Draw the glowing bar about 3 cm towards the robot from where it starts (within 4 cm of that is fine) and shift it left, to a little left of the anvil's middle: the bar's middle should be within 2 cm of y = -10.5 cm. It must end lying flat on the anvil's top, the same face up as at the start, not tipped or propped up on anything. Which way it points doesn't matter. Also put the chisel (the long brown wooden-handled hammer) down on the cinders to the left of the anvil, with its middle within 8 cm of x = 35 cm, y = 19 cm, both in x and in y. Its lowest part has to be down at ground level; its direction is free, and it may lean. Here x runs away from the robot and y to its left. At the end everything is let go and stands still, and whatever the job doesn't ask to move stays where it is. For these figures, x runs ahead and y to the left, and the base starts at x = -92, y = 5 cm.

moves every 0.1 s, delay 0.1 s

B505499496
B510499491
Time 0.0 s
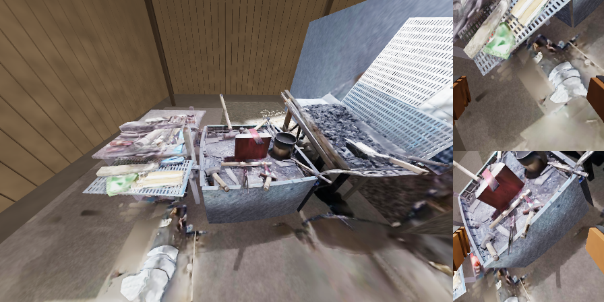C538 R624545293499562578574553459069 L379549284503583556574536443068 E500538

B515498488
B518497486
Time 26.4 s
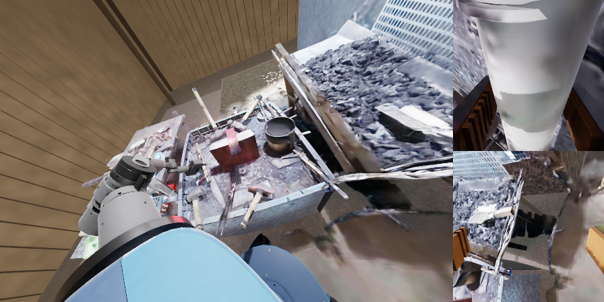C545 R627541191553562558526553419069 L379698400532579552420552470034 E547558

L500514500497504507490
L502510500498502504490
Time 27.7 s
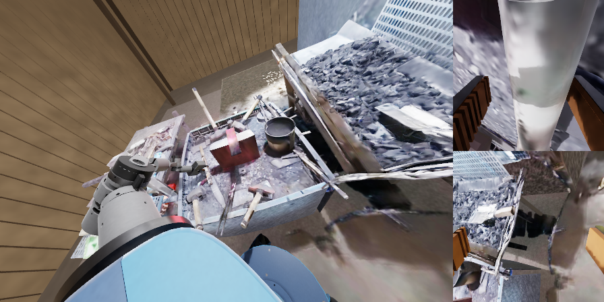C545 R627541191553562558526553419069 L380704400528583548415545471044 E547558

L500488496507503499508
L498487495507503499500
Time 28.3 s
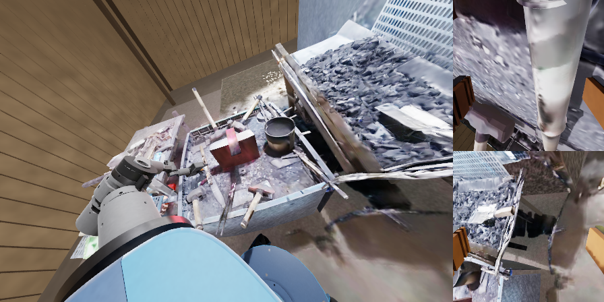C545 R627541191553562558526553419069 L381696397534573559414550487068 E547558

L502491493506503499500
L503492493506502499500
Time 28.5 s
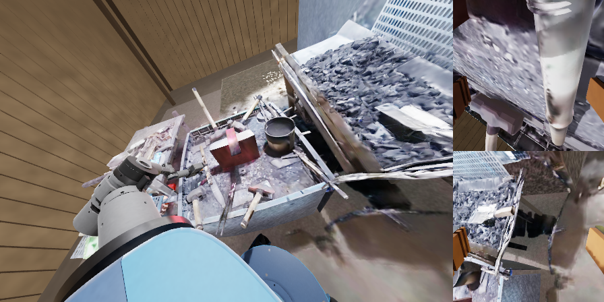C545 R627541191553562558526553419069 L381694396536570561415551492068 E547558

L506492491507503499500
L506492490507503499500
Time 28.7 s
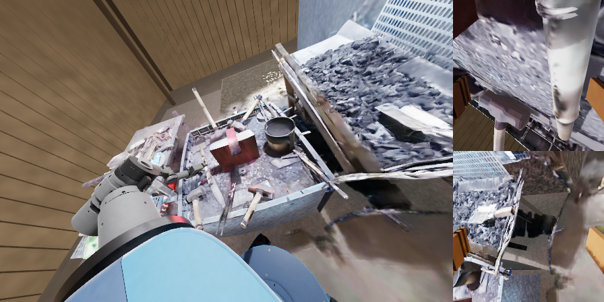C545 R627541191553562558526553419069 L383692394538566564415552497068 E547558

L506493491507503499500
L503496495503502499500
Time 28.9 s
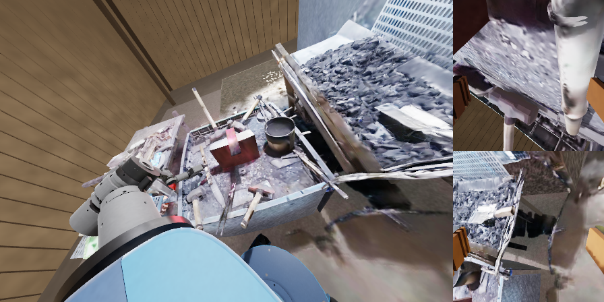C545 R627541191553562558526553419069 L384690393540563567415552502068 E547558

L500500498
hold
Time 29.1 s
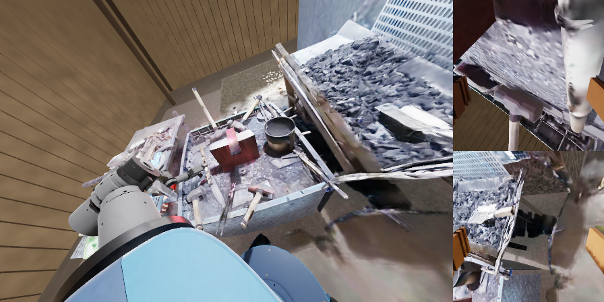C545 R627541191553562558526553419069 L384690392541562567415553503068 E547558

hold
hold
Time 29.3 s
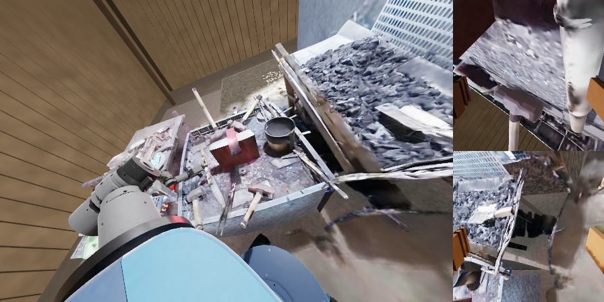C545 R627541191553562558526553419069 L384690392541562567415553503068 E547558

hold
L510500496500500497500
L536497486501501490500
L567491475502501480500
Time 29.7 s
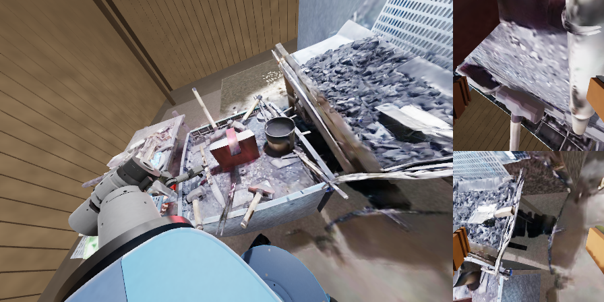C545 R627541191553562558526553419069 L391690389545559567419558504068 E547558

L588480466502499472500
L595466461502497467500
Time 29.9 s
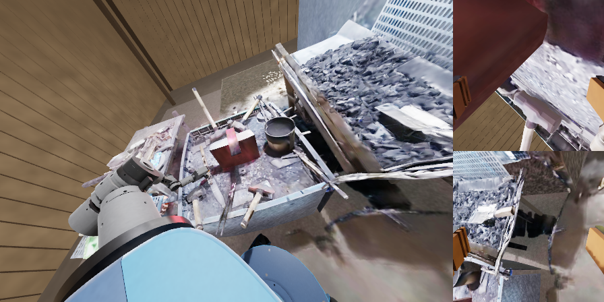C545 R627541191553562558526553419069 L409686382556548567432573504068 E547558

L590452462503494465500
L576443465504490466500
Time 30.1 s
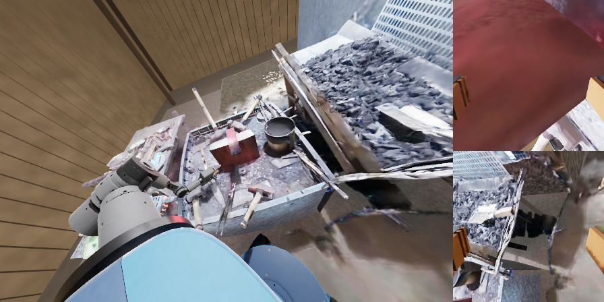C545 R627541191553562558526553419069 L429676373564531570454588504068 E547558

L557440471503486468500
L538444476501484473500
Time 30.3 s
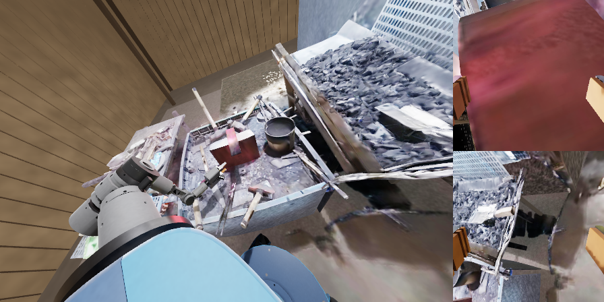C545 R627541191553562558526553419069 L441663367562514577476597502068 E547558

L522454481500485479500
L510466487500488485500
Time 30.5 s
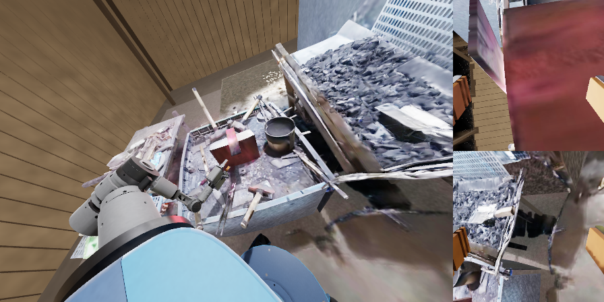C545 R627541191553562558526553419069 L447653362554504584492600500068 E547558

L504481493500493491500
L501493497500497497500
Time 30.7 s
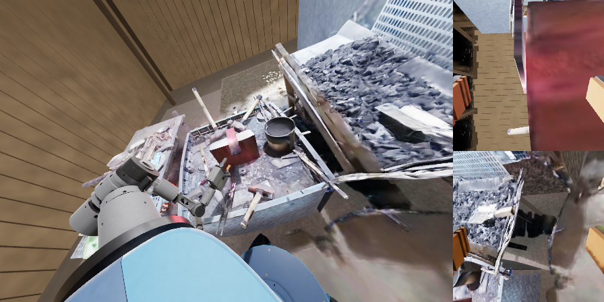C545 R627541191553562558526553419069 L448648361549500587499600500068 E547558

hold
hold
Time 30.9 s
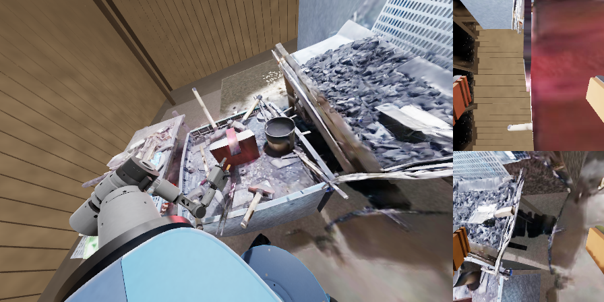C545 R627541191553562558526553419069 L448648361549500587499600500068 E547558

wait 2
L504500505
L508500509
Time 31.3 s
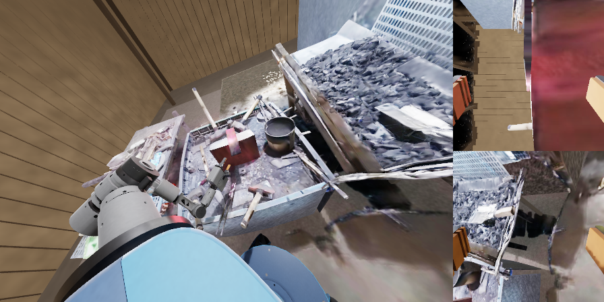C545 R627541191553562558526553419069 L448648361549500587499600500068 E547558

L509500511
L508500510
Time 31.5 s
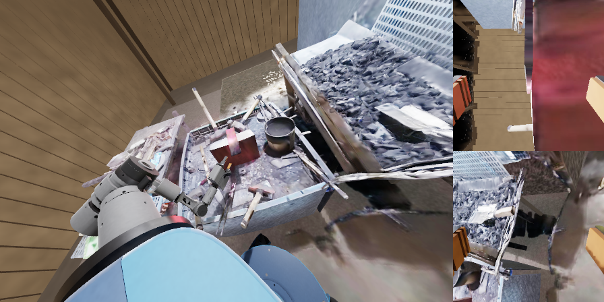C545 R627541191553562558526553419069 L450648364549500587499600500068 E547558

L508500510499500500477
L508500510499500500477
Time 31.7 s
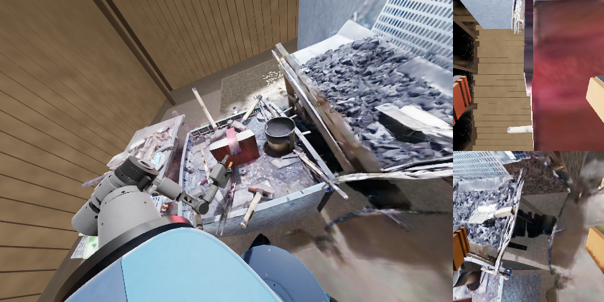C545 R627541191553562558526553419069 L452648366549501587500600500054 E547558

L509500511500500500491
L508500510
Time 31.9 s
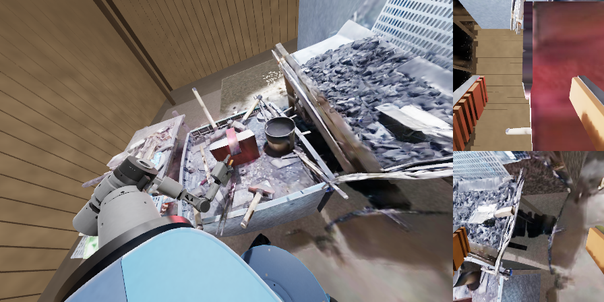C545 R627541191553562558526553419069 L454648368549501587500600500047 E547558

L508500510
L508500511
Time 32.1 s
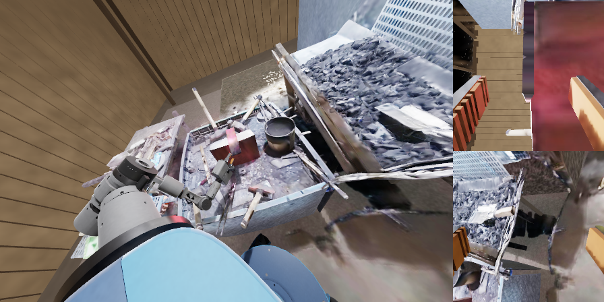C545 R627541191553562558526553419069 L455648370549501587500600500047 E547558

L508500512
L507500510
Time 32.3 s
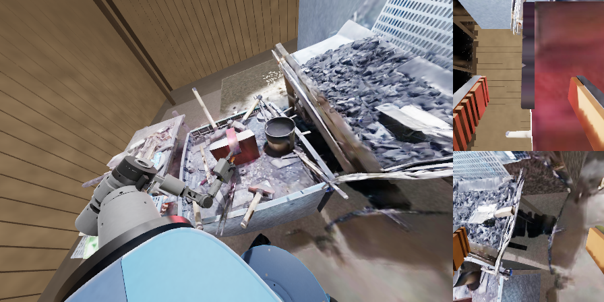C545 R627541191553562558526553419069 L457648372549501587499600500046 E547558

L507499510500500500484
L508500511500500500484
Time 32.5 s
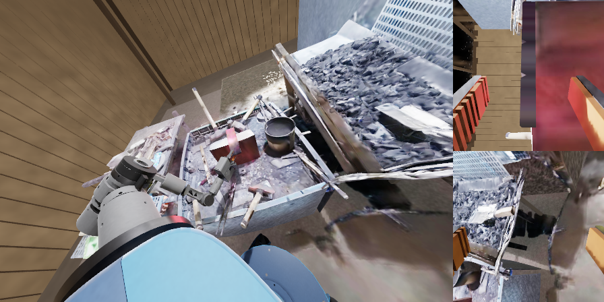C545 R627541191553562558526553419069 L459648374549501587500600500037 E547558

L507500512500500500494
L507500511
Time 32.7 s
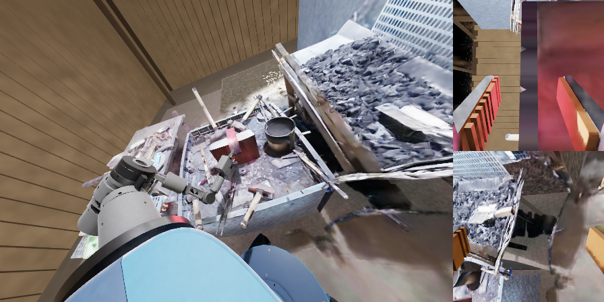C545 R627541191553562558526553419069 L460648377549501587499600500032 E547558

L504500506500500500468
L501500502500500500468
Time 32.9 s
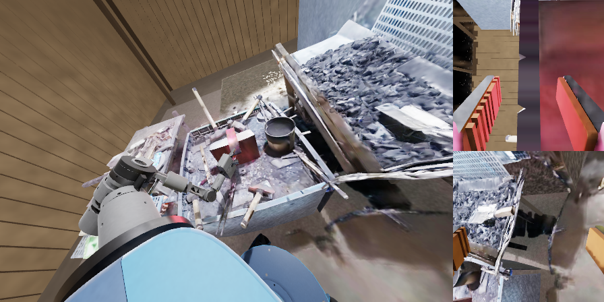C545 R627541191553562558526553419069 L461648378549501587499600500008 E547558

L500500500500500500493
L500500500500500500494
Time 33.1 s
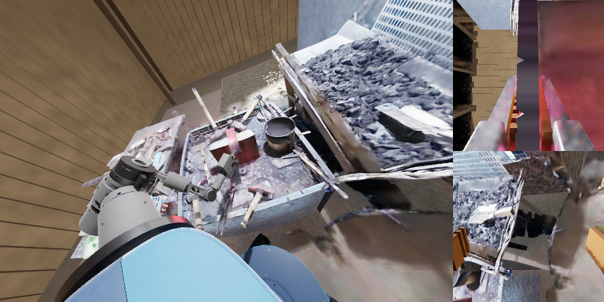C545 R627541191553562558526553419069 L461648378549501587499600500007 E547558

L500500500500500500494
L500500500500500500494
L496498499
L493495498
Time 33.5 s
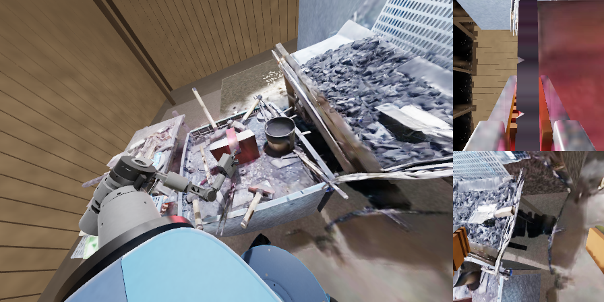C545 R627541191553562558526553419069 L461647378549501587499600499007 E547558

L489496498
L486499498
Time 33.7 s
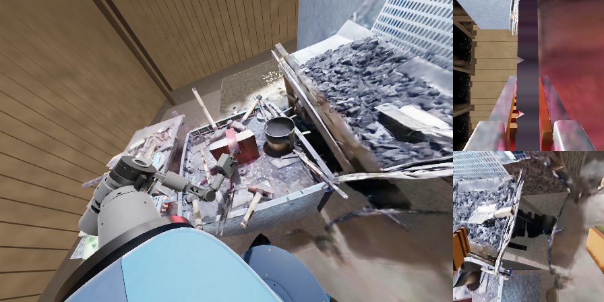C545 R627541191553562558526553419069 L459647378549501587500600499007 E547558

L486500498
L486500497
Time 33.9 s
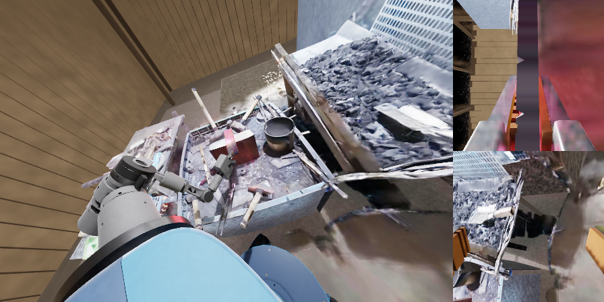C545 R627541191553562558526553419069 L456647378549501587500600499007 E547558

L488500498
L488500498
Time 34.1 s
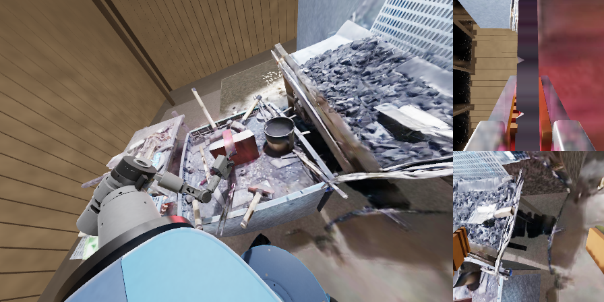C545 R627541191553562558526553419069 L453647377549501587500600499007 E547558

L487500497
L486499497
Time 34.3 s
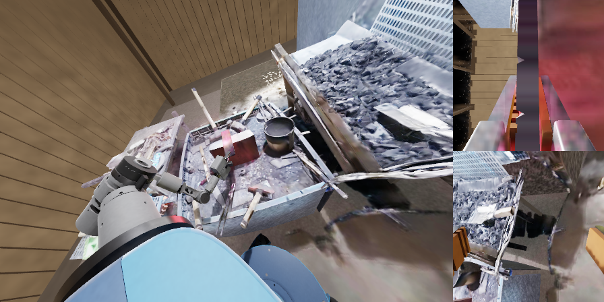C545 R627541191553562558526553419069 L450647377548501587500600499007 E547558

L486499498
L488500498
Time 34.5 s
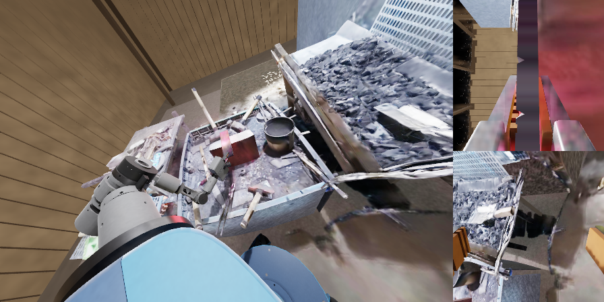C545 R627541191553562558526553419069 L448647376548501587500600499007 E547558

L494502499
L498504500
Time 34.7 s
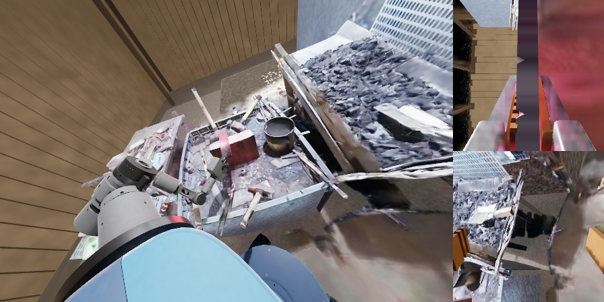C545 R627541191553562558526553419069 L446647376549501587500600499007 E547558

L499502500500500500529
L500501499500500500529
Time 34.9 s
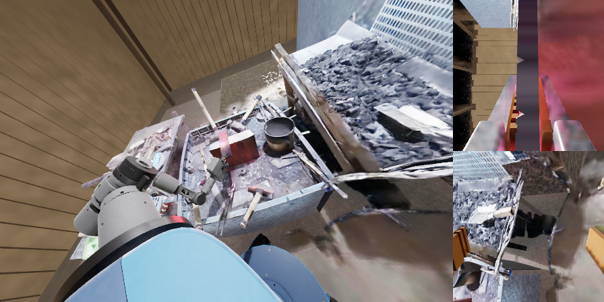C545 R627541191553562558526553419069 L446647376549501587499600500023 E547558

L500500500500500500512
hold
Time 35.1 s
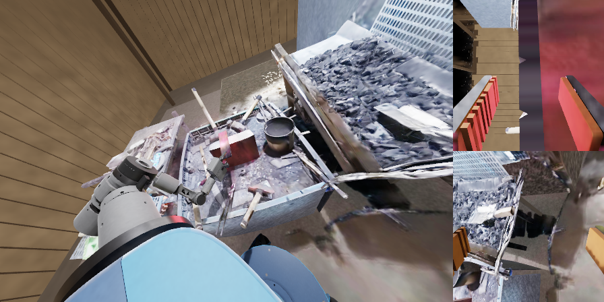C545 R627541191553562558526553419069 L446647376549501587500600500035 E547558

hold
hold
L497500494500500500533
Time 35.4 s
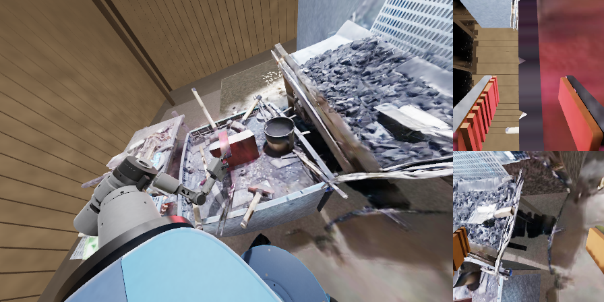C545 R627541191553562558526553419069 L446647376549501587500600500035 E547558

L494500489500500500533
L493500488500500500510
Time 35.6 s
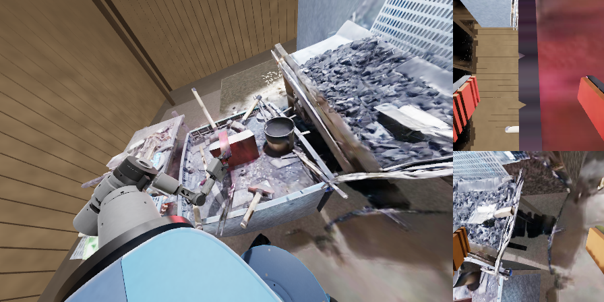C545 R627541191553562558526553419069 L445648374548501588500600499068 E547558

L494499488
L494499489
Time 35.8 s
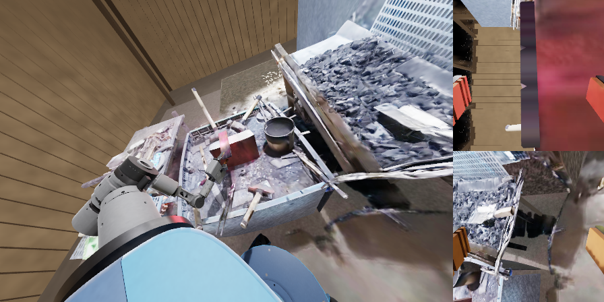C545 R627541191553562558526553419069 L443647371548501588500600499068 E547558

L495500490
L495500491
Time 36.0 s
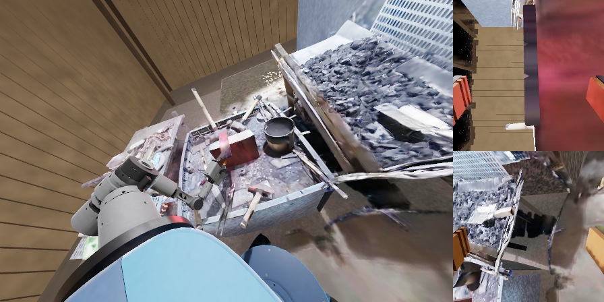C545 R627541191553562558526553419069 L442647369548501588500600499068 E547558

L496500492
L496495492
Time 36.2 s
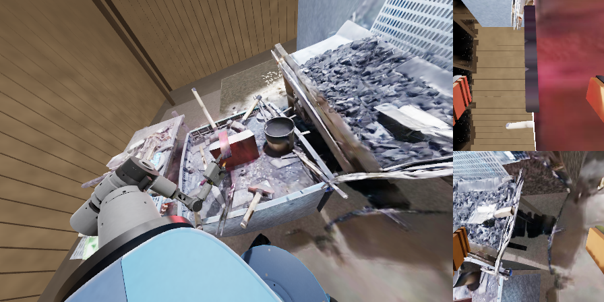C545 R627541191553562558526553419069 L441647368548501588500600499068 E547558

L495491492
L495490492
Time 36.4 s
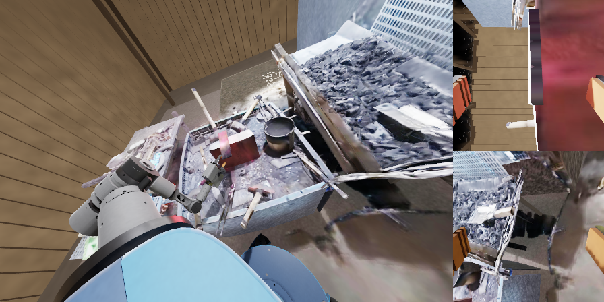C545 R627541191553562558526553419069 L440645366548501587500600499068 E547558

L495490491
L495490491
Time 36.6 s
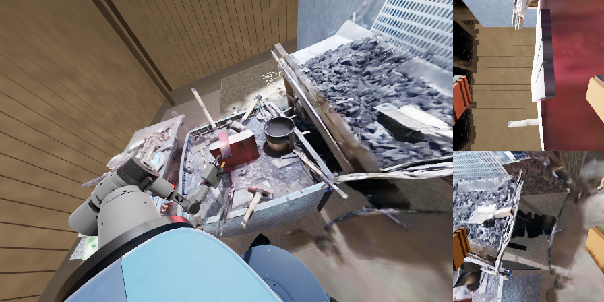C545 R627541191553562558526553419069 L439643364548501587500600499068 E547558

L496493494
L499497498
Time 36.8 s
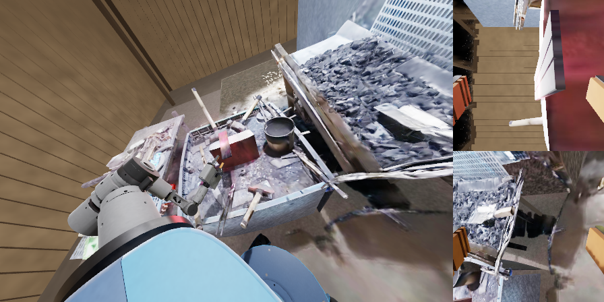C545 R627541191553562558526553419069 L439641362548501587500600499068 E547558

hold
hold
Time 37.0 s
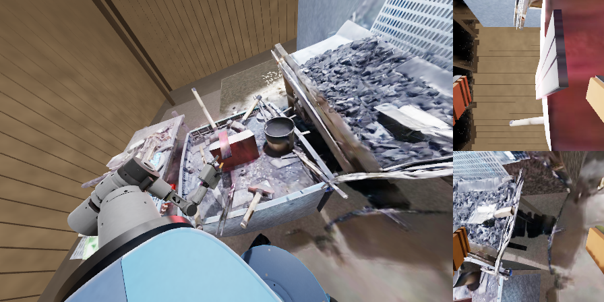C545 R627541191553562558526553419069 L438641362548501587500600499068 E547558

hold
hold
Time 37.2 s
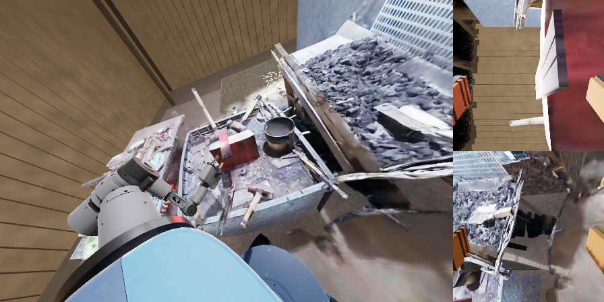C545 R627541191553562558526553419069 L438641362548501587500600499068 E547558

hold
hold
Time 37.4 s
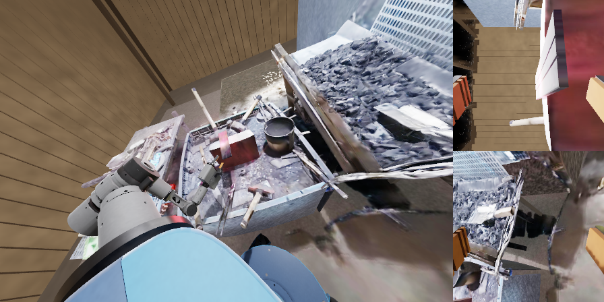C545 R627541191553562558526553419069 L438641362548501587500600499068 E547558

hold
hold
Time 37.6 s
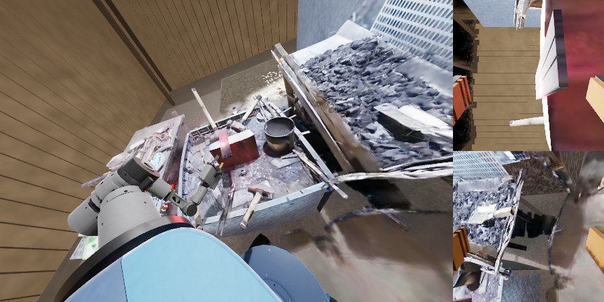C545 R627541191553562558526553419069 L438641362548501587500600499068 E547558

hold
hold
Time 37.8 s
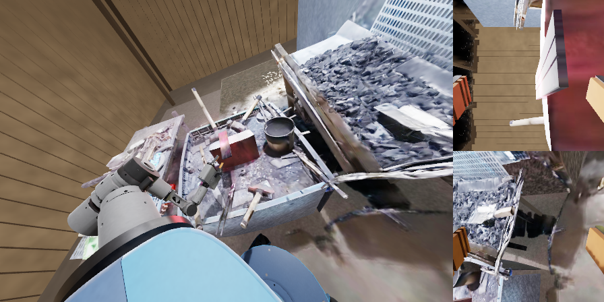C545 R627541191553562558526553419069 L438641362548501587500600499068 E547558

hold
hold
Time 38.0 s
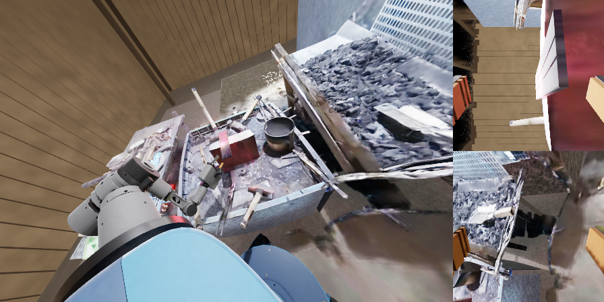C545 R627541191553562558526553419069 L438641362548501587500600499068 E547558

hold
hold
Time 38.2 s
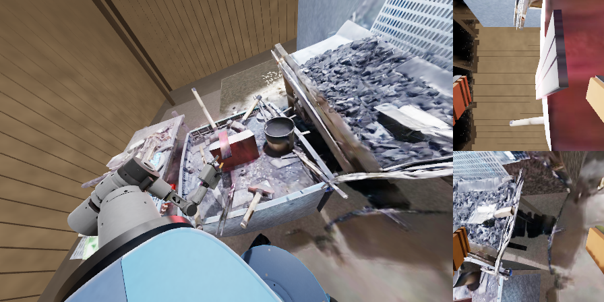C545 R627541191553562558526553419069 L438641362548501587500600499068 E547558

done
